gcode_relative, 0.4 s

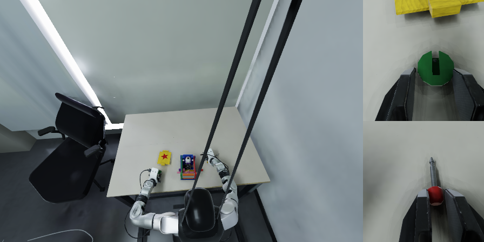R 447 -148 12, 73 26 -63, 33 -94 0, 12. L 343 228 20, 74 -28 -61, -35 -94 0, 31. Camera -77 75 1094, 65 -4 -76, -9 -100 -2

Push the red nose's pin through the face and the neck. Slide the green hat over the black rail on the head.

T1 G91 G1 X-1.2 Y0.6 Z20.3 A0.0 B0.0 C0.0 S0.0
T2 G91 G1 X0.7 Y-0.4 Z20.6 A-0.1 B0.0 C-0.1 S16.0
